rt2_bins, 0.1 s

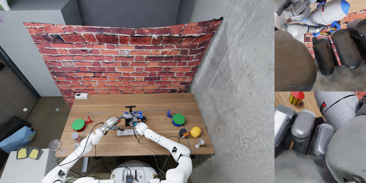R 640 24 143, 66 75 0, 2 -2 100, 65, tips -74 -127 230, -71 -211 230, -30 -140 134, -6 -137 140, 10 -146 127. L 517 87 205, 11 -57 -81, 98 -9 20, 90, tips -73 120 218, -75 229 216, -28 153 120, -7 157 116, 12 162 110. Camera -71 -41 1339, 65 0 -76, -2 -100 -1

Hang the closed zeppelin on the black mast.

0 129 129 128 131 127 130 198 128 128 128 128 128 128 128 128 128 128 128 128 128 128 128 128 128 128 128 128 128 7 128 128 128 128 128 128 128 128 128 128 128 128 128 128 128
